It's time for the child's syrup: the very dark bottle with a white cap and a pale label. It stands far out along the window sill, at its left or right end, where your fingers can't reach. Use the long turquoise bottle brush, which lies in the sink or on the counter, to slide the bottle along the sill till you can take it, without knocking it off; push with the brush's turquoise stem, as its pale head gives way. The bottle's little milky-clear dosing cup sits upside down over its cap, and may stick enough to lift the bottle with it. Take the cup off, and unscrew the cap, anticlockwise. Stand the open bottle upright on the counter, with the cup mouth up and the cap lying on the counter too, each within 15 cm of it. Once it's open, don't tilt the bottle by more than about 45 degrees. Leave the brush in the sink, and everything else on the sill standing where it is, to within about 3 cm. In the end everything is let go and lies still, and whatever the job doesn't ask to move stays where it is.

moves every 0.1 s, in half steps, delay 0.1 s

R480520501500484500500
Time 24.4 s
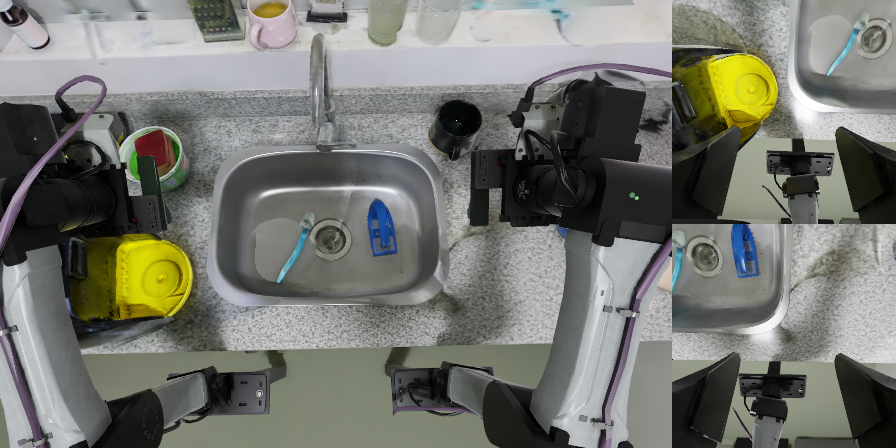C571 R560636302497589546600502502087 L423635299498588548600500505087

R457538500500468500500
R440554500500456500500
R429546502508446500500
R430538506513444501495
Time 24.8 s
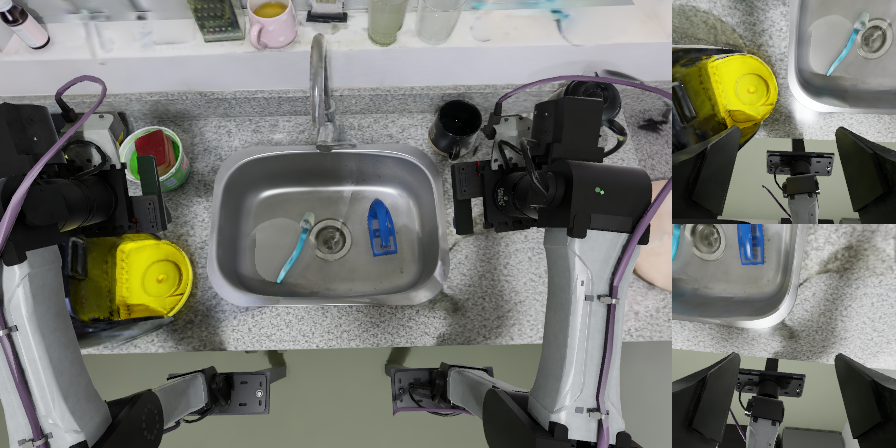C571 R555645301492591540599503514087 L423635299498588548600500505087

R430538508515444501495
R430540508513442501494
R428542509513442501500
R428542509513442503500
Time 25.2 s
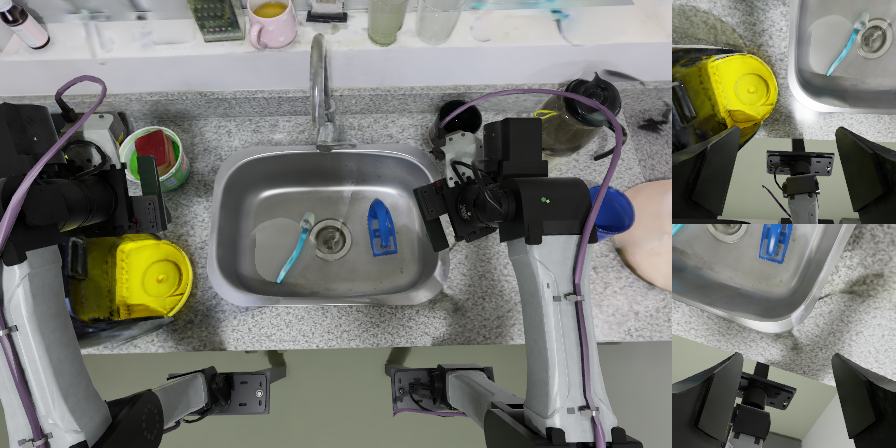C571 R545654301481591536591503540081 L423635299498588548600500505087

R428542507513442503500
R428540507512442506500
R428540507512442506500
R428544507512442506495
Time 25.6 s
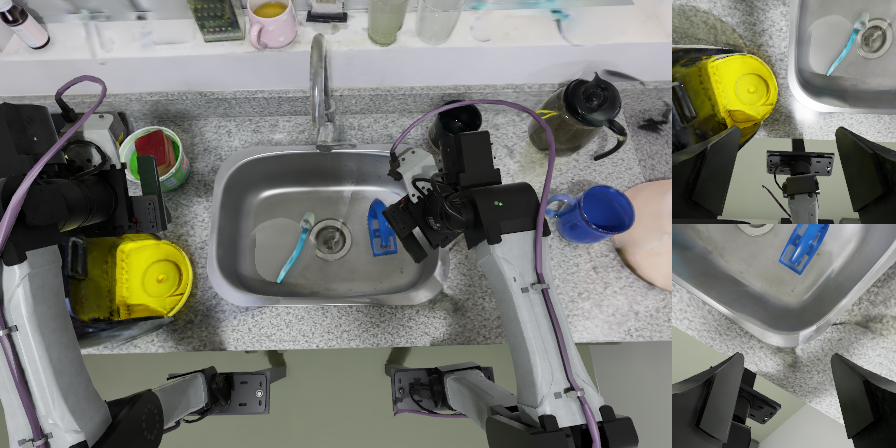C571 R535663301472591530577502564080 L423635299498588548600500505087

R425550505507442504495
R425556505505442505495
R424560508503442503500
R425562505503442503500
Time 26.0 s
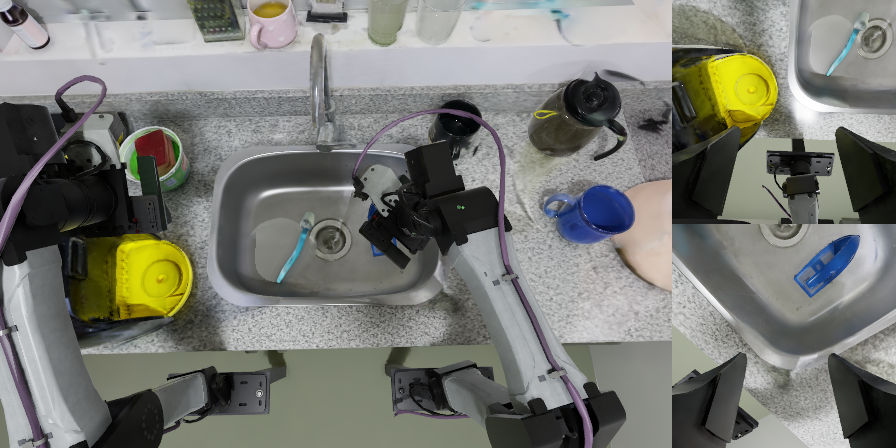C571 R524671301464590524557501582074 L423635299498588548600500505087

R425560503503440503500
R426560501503440505500
R426562499501440506500
R425564497501442504494
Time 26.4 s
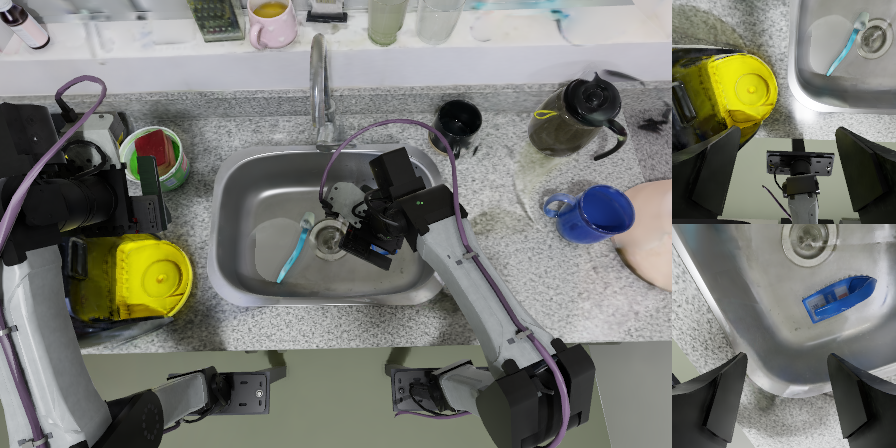C571 R514680302460591513532501595074 L423635299498588548600500505087

R425564497501442504494
R427564495501440504494
R427562495499440504500
R427560497499442506500
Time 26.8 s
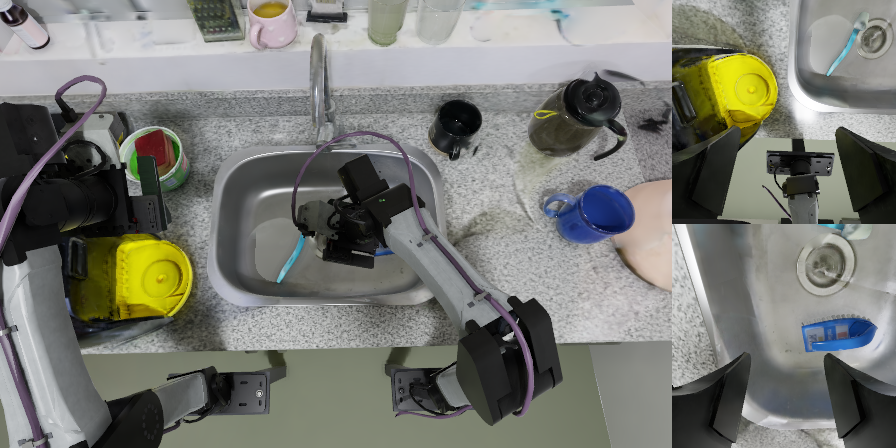C571 R504691302459591501505501600067 L423635299498588548600500505087

R426556501500442508500
R424550510502442510500
R425548512502440510500
R427552511500440510495
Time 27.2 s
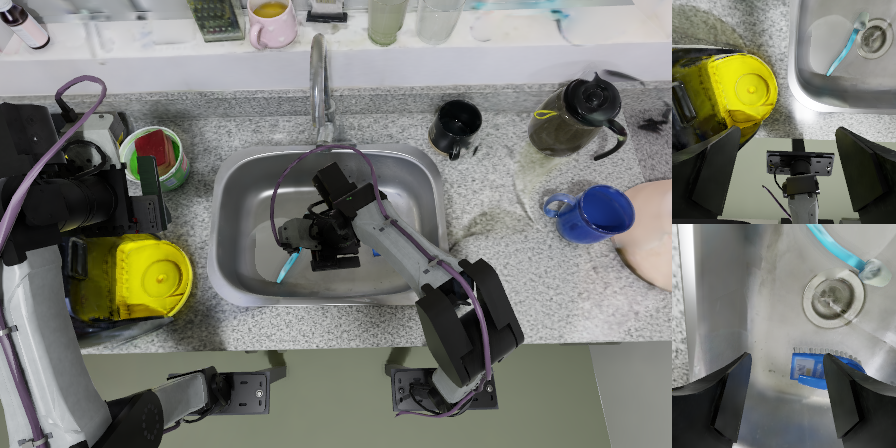C571 R495702303460591488478503598066 L423635299498588548600500505087

R430554508498440509495
R434556507496442509495
R439558502494442508500
R444560497489442507500
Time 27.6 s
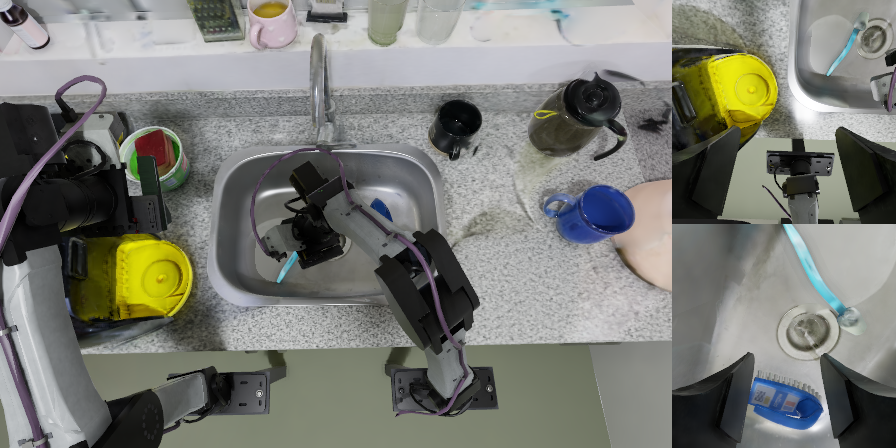C571 R484712308462590481453499588060 L423635299498588548600500505087

R449562493487440505500
R469544483486456503500
R477540479486458501500
R480534476484462500500
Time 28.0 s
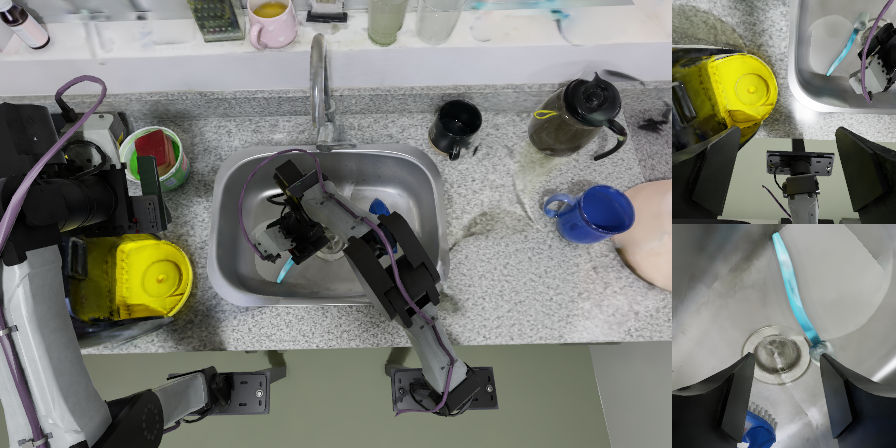C571 R476721312466590473433497574060 L423635299498588548600500505087

R473536482484462502500
R487532470483472498500
R495528462481474496495
R496522464481478496495
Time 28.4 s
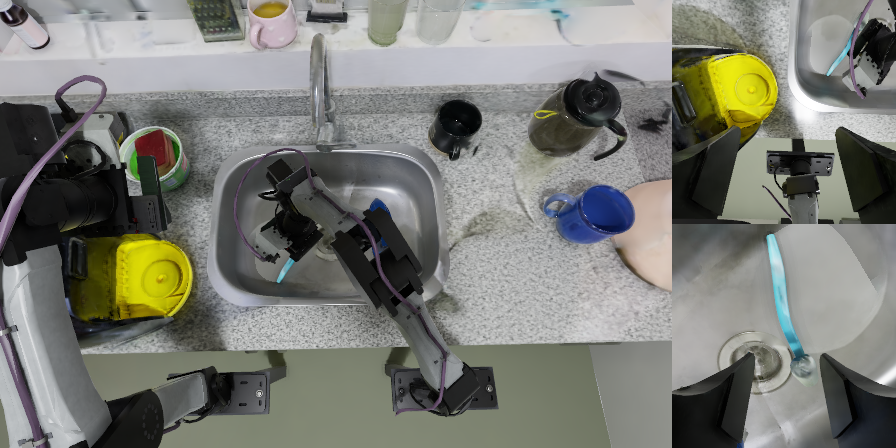C571 R471726315469590468423496563059 L423635299498588548600500505087

R493522471483478498500
R496524466483480496500
R500524463483482496500
R500522463483484496500
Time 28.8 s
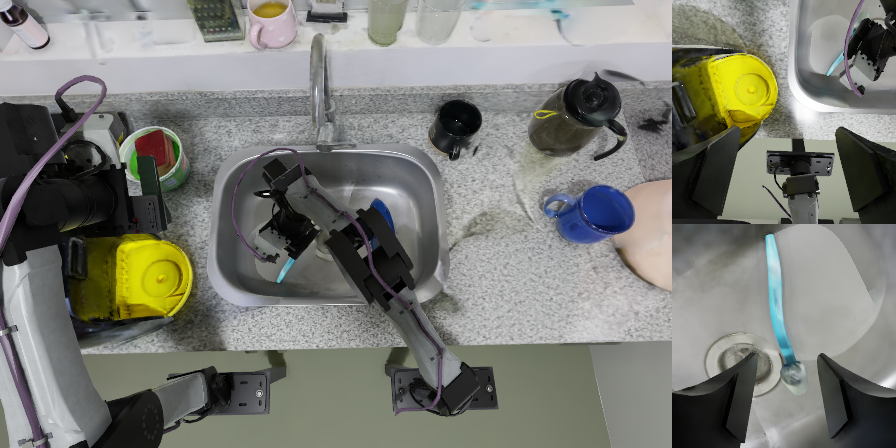C571 R469728316471589466418495557055 L423635299498588548600500505087

R500522465483484496500
R500520467483484496500
R504516464482488494500
R507512461482492494500
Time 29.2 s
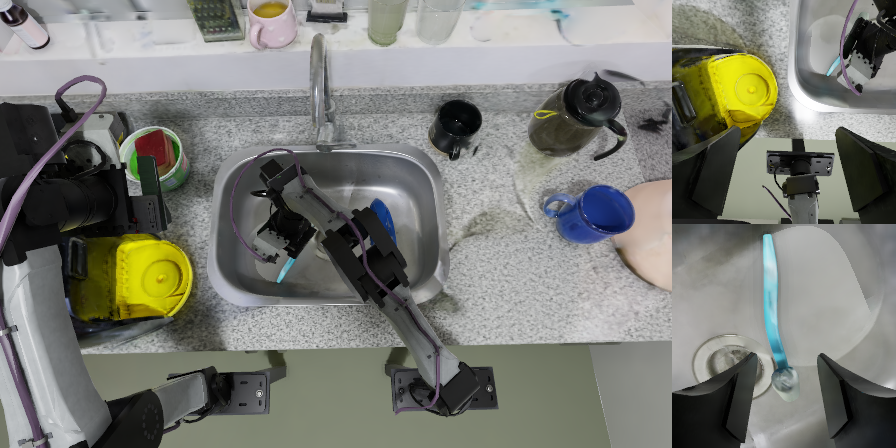C571 R467730317472589464415495552055 L423635299498588548600500505087

R511510460482494494500
R509508461482494494500
R510508463482496494500
R510508463482496494500
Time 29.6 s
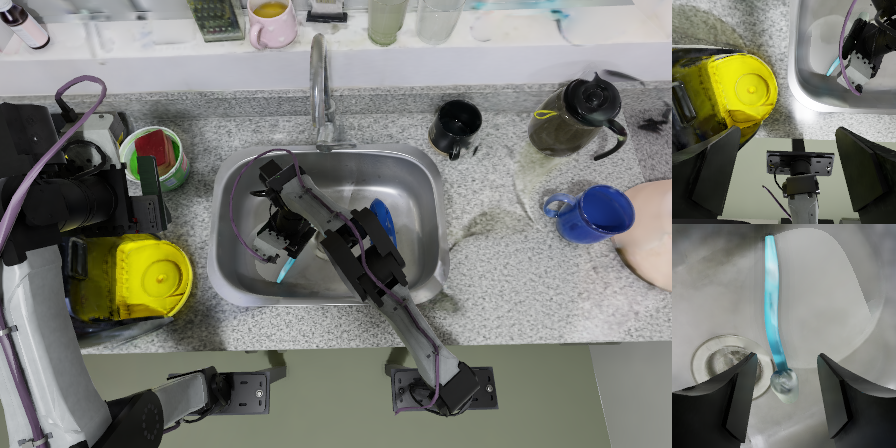C571 R467731316473589463414495550055 L423635299498588548600500505087

R510508465484496493500
R508506471488498494500
R504500483493498497500
R503498493
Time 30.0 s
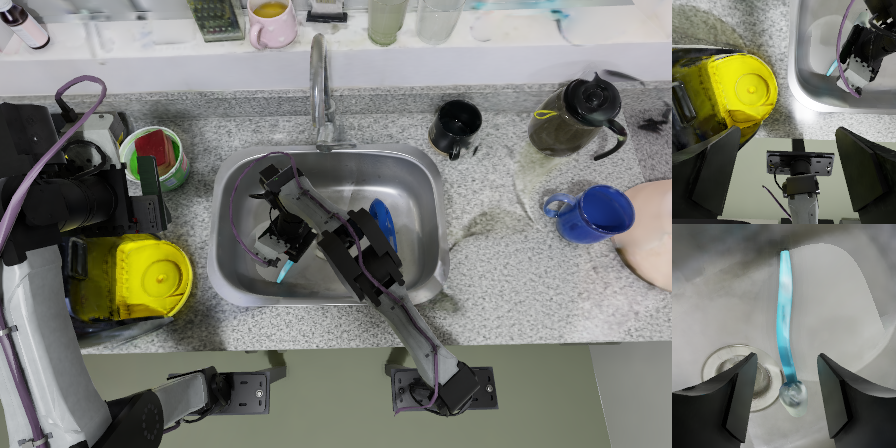C571 R468732312476587457413501549055 L423635299498588548600500505087

hold
hold
R501498504
R501498504
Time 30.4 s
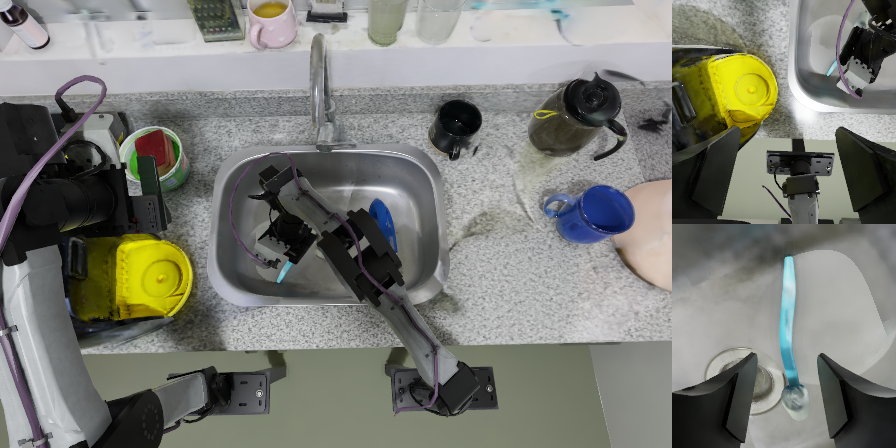C571 R468732311477587456413501549055 L423635299498588548600500505087

R501498504
R501500504
R501500504
hold
R496526493500504500500
R491548486
R492552485
R490558484
R486558485500506502500
R488556484500506502500
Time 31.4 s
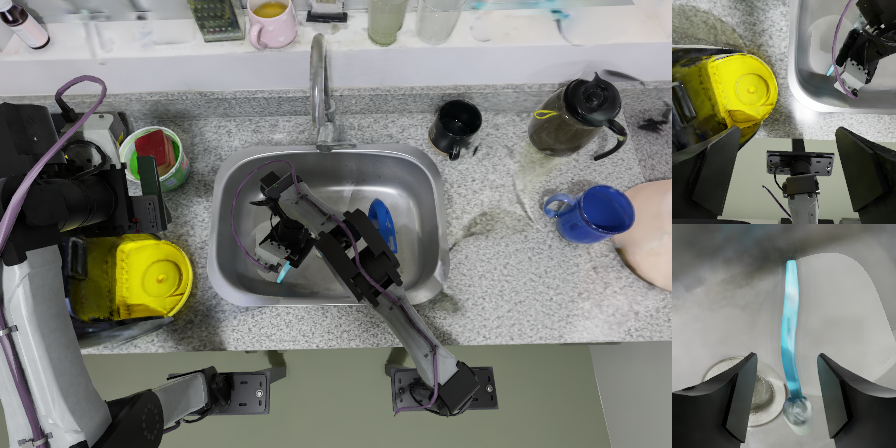C571 R468737310477587456413501549055 L423635299498588548600500505087

R489548488500506500500
R489542490502506500495
R490536492502504500495
R492534492
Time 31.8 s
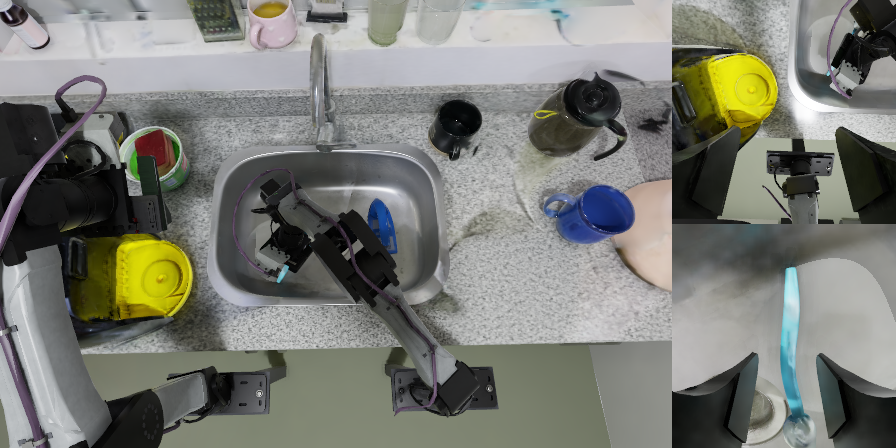C571 R467742308476587456413501549052 L423635299498588548600500505087

R494536491
R496538491
R497538488
R497532488
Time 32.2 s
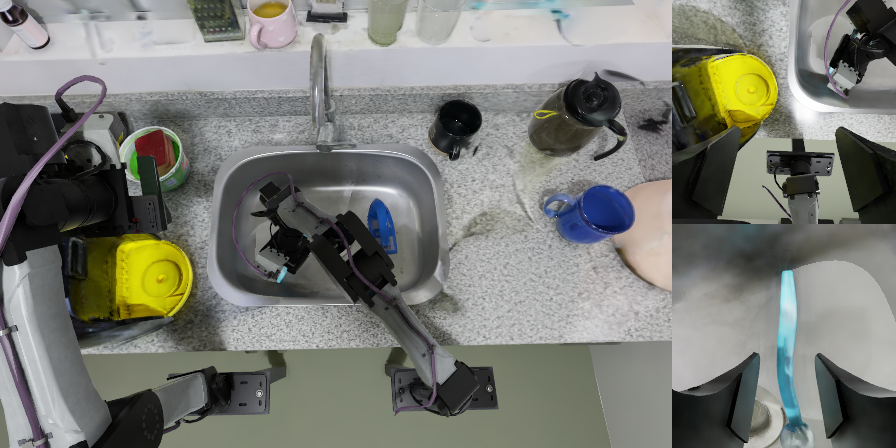C571 R466745308476587457413501549051 L423635299498588548600500505087

R498526490
R498522492
R498520492
R500520492
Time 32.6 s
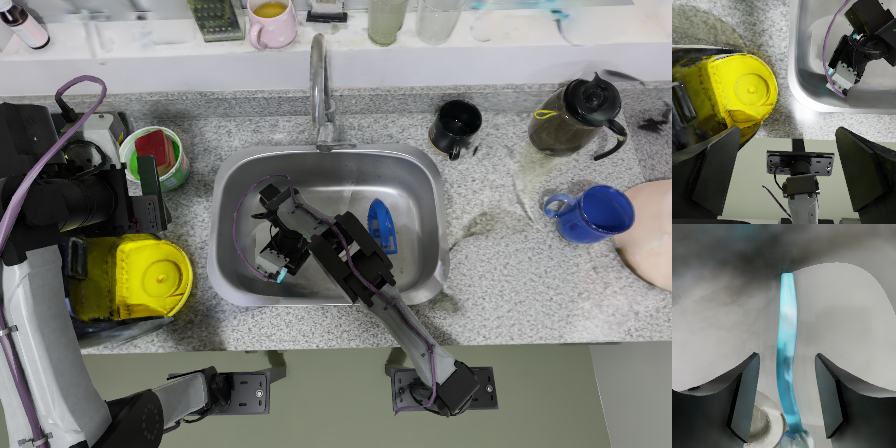C571 R466746308476587457413500549051 L423635299498588548600500505087

R500518492
R500516492
R499510496
R500504500
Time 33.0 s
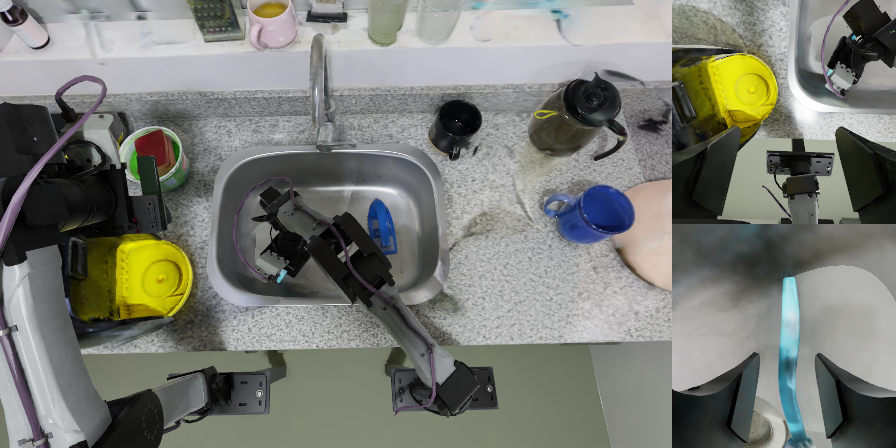C571 R466748307476587457414501550051 L423635299498588548600500505087

hold
hold
R500500500500500502460
R500500500500500502460
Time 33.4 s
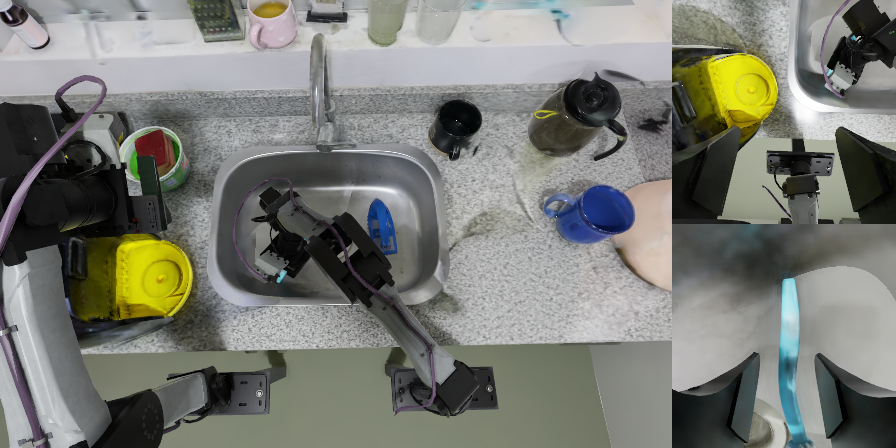C571 R466749307475587457414501551042 L423635299498588548600500505087

R503500497498500499466
R505500497500500498479
R505500497500500498479
R505500497500500498479
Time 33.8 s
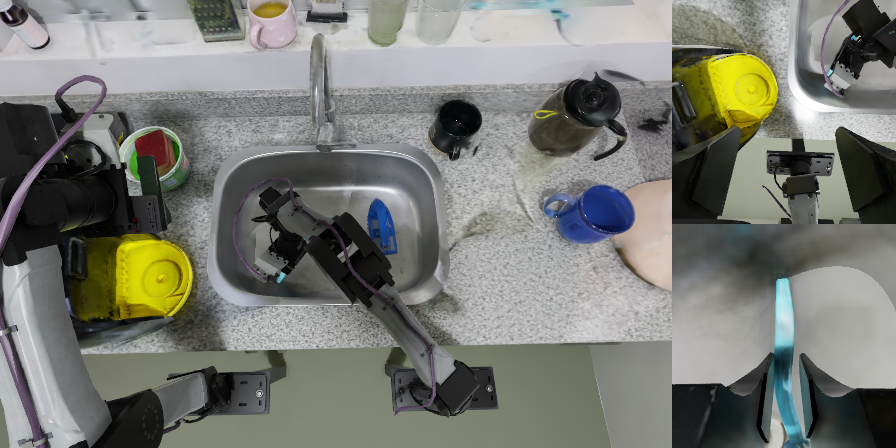C571 R465749307475587457414500551022 L423635299498588548600500505087

R504472501498512499490
R505444505498524499490
R504422507498538499490
R496400517500546502490
R475382533508552506490
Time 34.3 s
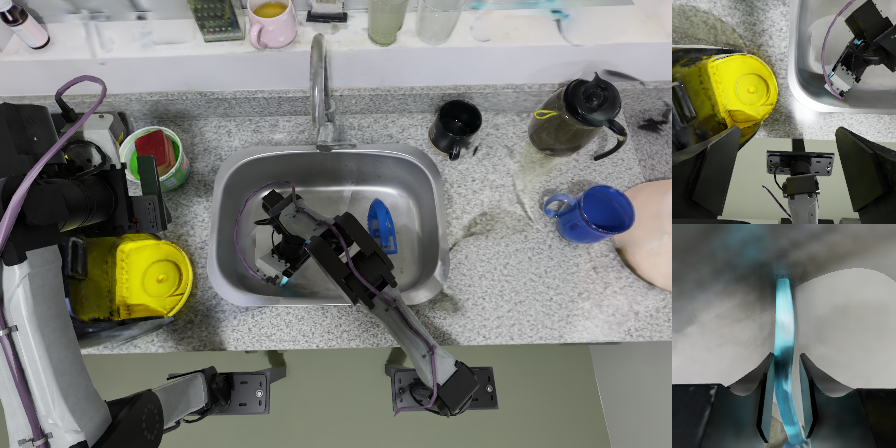C571 R469748303475586455420508559022 L423635299498588548600500505087

R461370546513554511490
R459370551513558513490
R463376546511558514490
R466382541511560512490 L528504489504500499500
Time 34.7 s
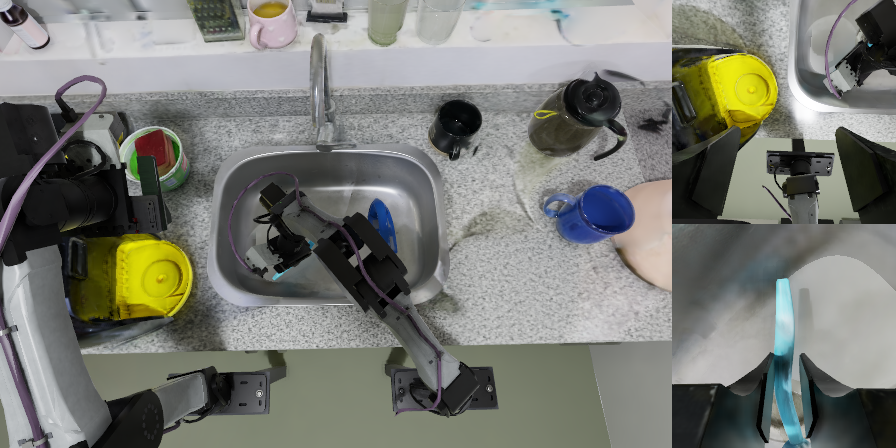C571 R467736304467587464437508577022 L423635299498588548600500505087

R468382540511560512490 L555508479508500500500
R468402540513544511490 L550504478508498500500
R469400544515544511490 L552492476518494500500
R473398543514548509490 L551492474525488500500
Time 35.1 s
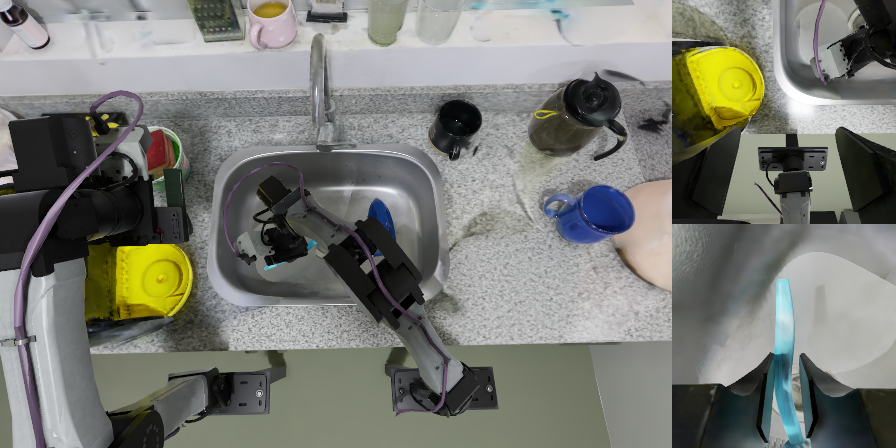C571 R466727306459587473459509591022 L430639296501589546600498501087

R477388542514554509490 L562508467524488498494
R472376546517558510490 L564510468528486496494
R470370546519558510490 L554512475533480492493
R469372544519558510490 L549516482535476490500
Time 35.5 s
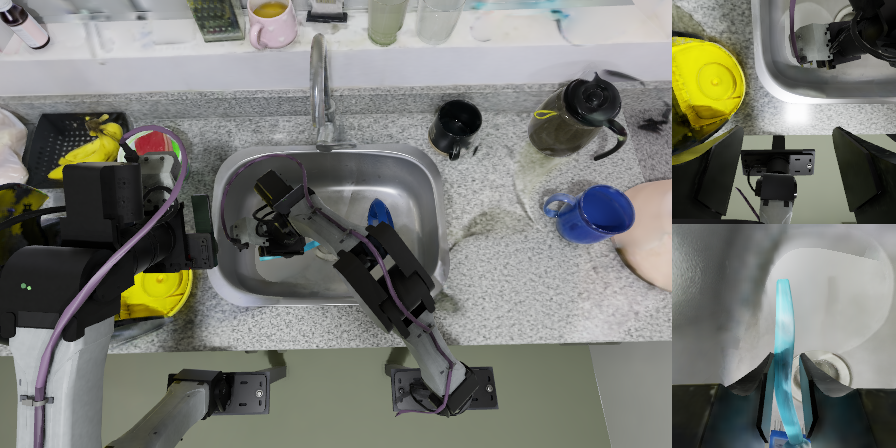C571 R465718307455588483482510598022 L442643288502585552600497501081

R472378539518560508490 L545520489538472485500
R474380539518560508490 L540520497541470482500
R477380540518562508490 L536520504542466478495
R477378542519562510490 L533516511543466473495
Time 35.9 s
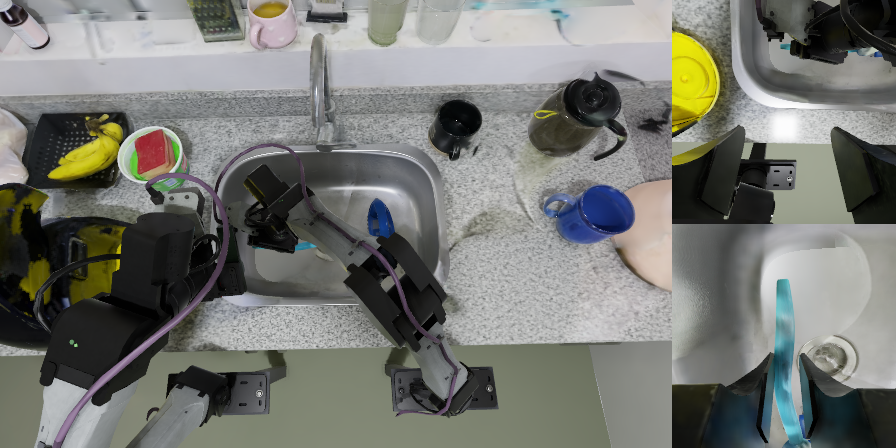C571 R464708308455589496509509599022 L450651282502579561599492506077

R476376545521562510490 L529512520546462469494
R472370548521562511490 L526512523545462465500
R472368546521562511490 L525506527547460462500
R477370540521562511490 L524502531546460460500
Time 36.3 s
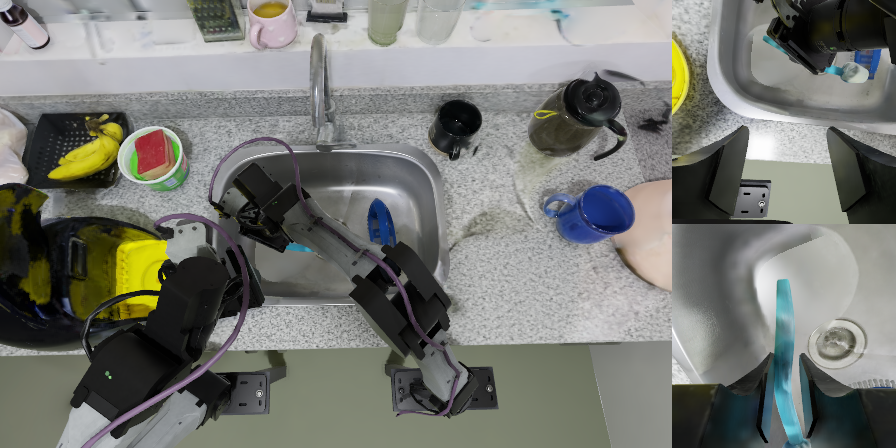C571 R462702309458590509536508593022 L456659280503569572597480515071

R482374537521564511490 L522496534545460457495
R483378535521564510490 L518494535545460455495
R483380535521564510490 L515488536544458451495
R483382535521564511490 L514486534543460449500
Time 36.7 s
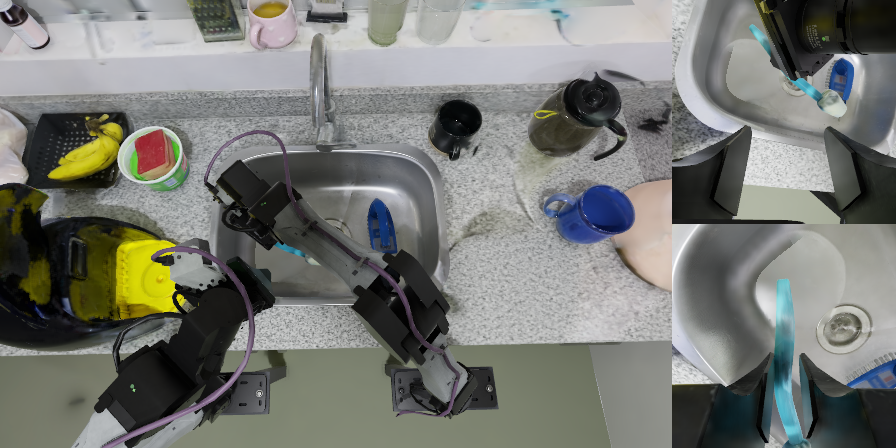C571 R459694311464591521560505580022 L460665282503557582589461524066

R491400533521548510490 L507476531536468459500
R497412530518546508490 L504470528536468461500
R497418530518542506490 L502468526534470461500
R493416530518542508490 L503476522533472464500
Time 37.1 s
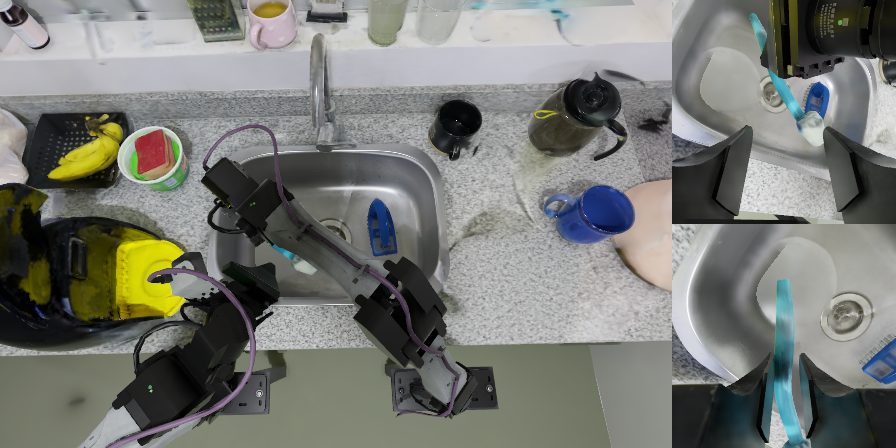C571 R458688312470590531576503565022 L462667284500546589578445529064

R488424529518540508490 L496478519529472465495
R492436527515540505490 L496474519529474465495
R496446526513538503490 L496474517529474465500
R498454525513534501490 L495474515527478467500
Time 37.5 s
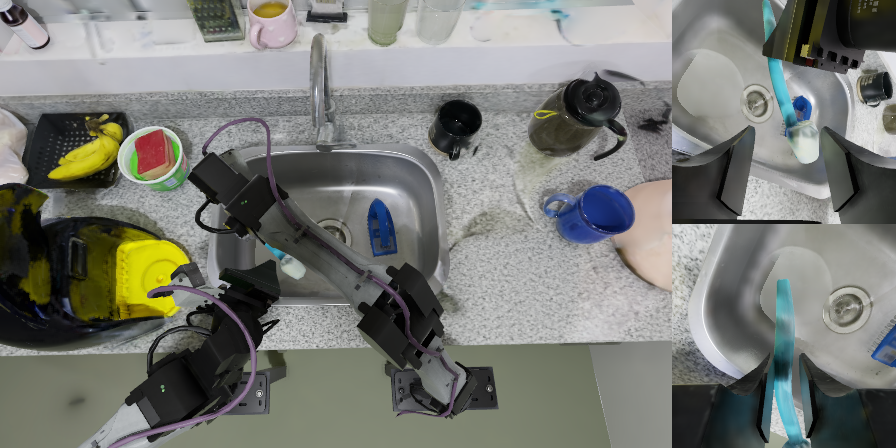C571 R456681313474589538586503551022 L463669286497538592568433530060

R501462522513526501490 L495472514521482475500
R501464522513518503490 L492470510518486481500
R499464523513512503490 L494470508515490486500
R495464524515508503490 L495474505512492489500
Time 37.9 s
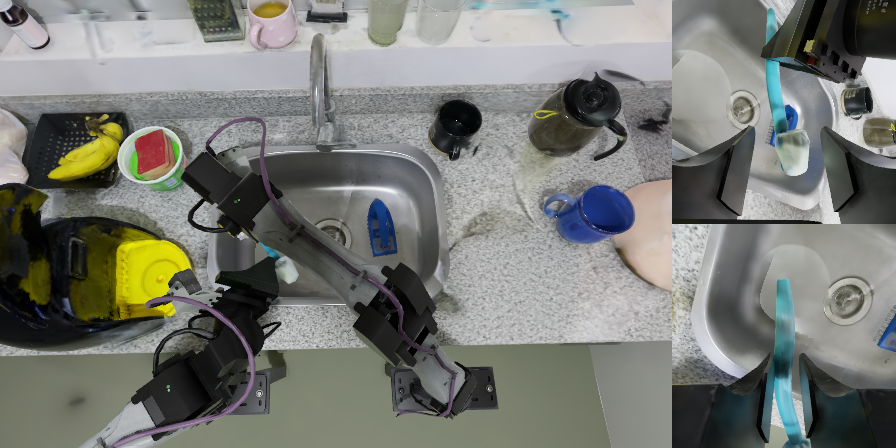C571 R457680312479590539591502542022 L463669287495533594560426530060

R495462524515506505490 L495478505510494491500
R494464526515506505490 L495480505508494492500
R495466522514504505490 L497482503509494494500
R494472518512502506490 L499488502505496497500
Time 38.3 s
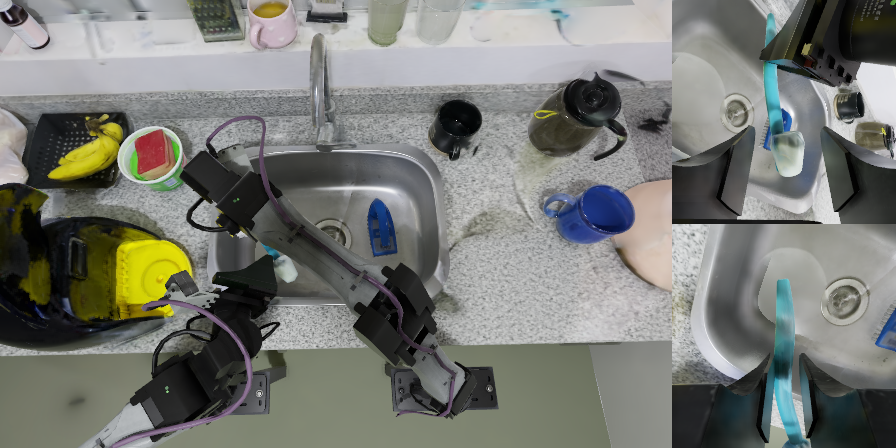C571 R457678314480589542592501540022 L463667288494531595558423529060

R496484509507500503490 L498494500
R497488505
R495490503
R495490503
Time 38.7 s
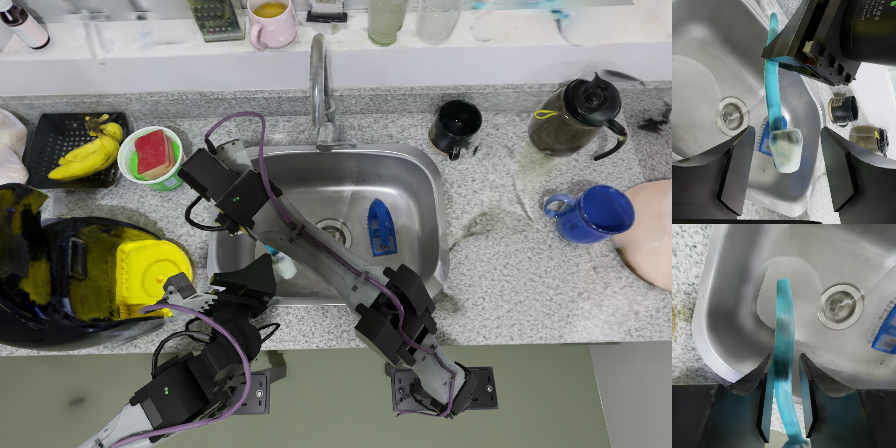C571 R457677315481588544592500539022 L462665288493529596556422528060

R494490501
R494490501
R496490501
R496492501
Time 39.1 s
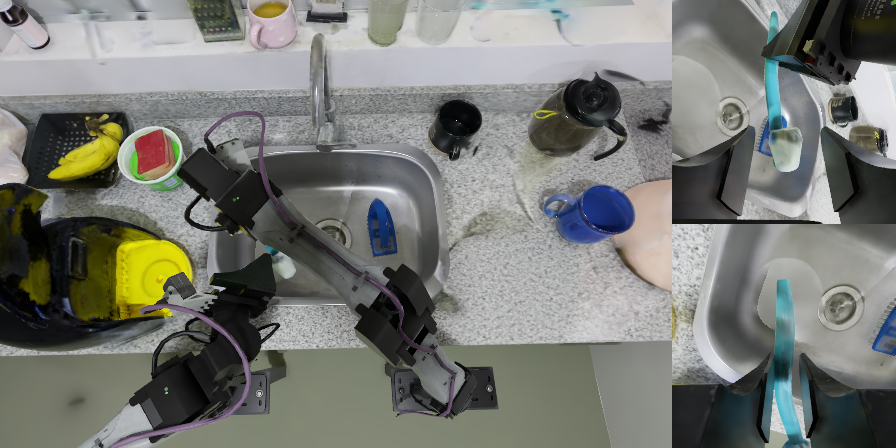C571 R457677315480587545592500539022 L462665288493529596556422528060

R498494500
R500494500
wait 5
L508518515
L514534532498500499500
L518546541
